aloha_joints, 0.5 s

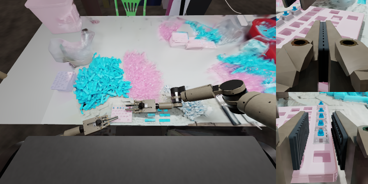R joints -35 89 144 53 -131 -40 8, 335 73 31, 1 98 -19, 100 -2 -3, 20. L joints 86 56 -30 -93 15 -19 -23, 269 148 24, 36 -91 -20, -93 -37 0, 0. Base. Head 0 66. Camera 172 2 640, 41 1 -91, 0 -100 -1
[1.503, 0.985, -0.517, -1.627, 0.262, -0.339, -0.394, 0.00, -0.613, 1.557, 2.516, 0.925, -2.290, -0.690, 0.145, 0.26, 0.000, 0.000, 0.000, 0.000, 1.150]

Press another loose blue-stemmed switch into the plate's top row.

[1.503, 0.985, -0.517, -1.627, 0.262, -0.339, -0.394, 0.00, -0.601, 1.565, 2.520, 0.938, -2.284, -0.673, 0.119, 0.26, 0.000, 0.000, 0.000, 0.000, 1.151]
